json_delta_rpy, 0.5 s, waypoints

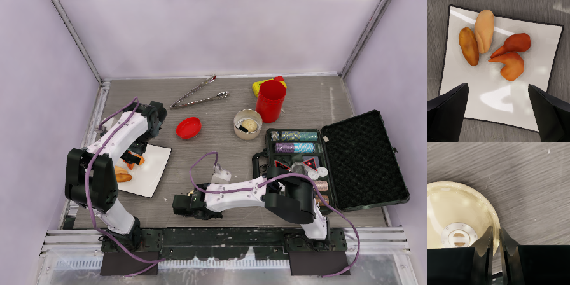R 117 24 29, 50 -19 -85, -34 -94 1, 7. L 278 319 144, 7 70 -71, 100 -10 1, 69. Camera -167 5 971, 50 2 -87, 0 -100 -3

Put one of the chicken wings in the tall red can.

{"right": {"position": {"x": -1.2, "y": 0.1, "z": 60.6}, "rotation": {"roll": -0.1, "pitch": 0.5, "yaw": 0.0}, "grip": 0.00}, "left": {"position": {"x": 0.1, "y": 0.3, "z": 0.2}, "grip": 0.80}}
